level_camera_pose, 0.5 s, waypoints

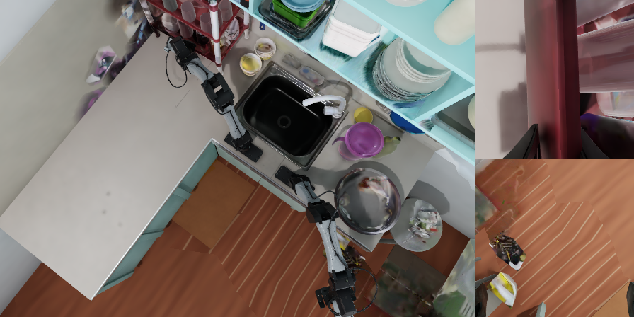R 393 1463 -329, 11 88 -47, -98 0 -21, 98. L -253 1560 853, -8 65 75, 42 -66 62, 24. Camera 1656, 0 98 18, 100 0 0
R598866168511588453402500479098 L437890463492565575542434562024

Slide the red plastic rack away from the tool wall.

R598866168511588453402500478098 L428890452487566574537434565000
